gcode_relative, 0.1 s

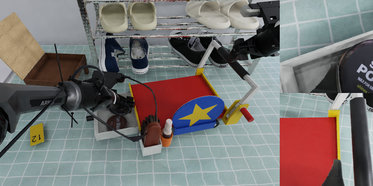R 421 -244 249, 56 10 -82, 19 -98 0, 62. L 416 125 53, 55 -11 -83, -21 -98 -1, 74. Camera 6 48 538, 69 0 -72, -1 -100 -1

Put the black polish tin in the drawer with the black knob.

T1 G91 G1 X0.0 Y0.0 Z0.0 A0.0 B0.0 C0.0 S61.1
T2 G91 G1 X0.3 Y-0.1 Z-1.0 A0.0 B0.0 C0.0 S32.5
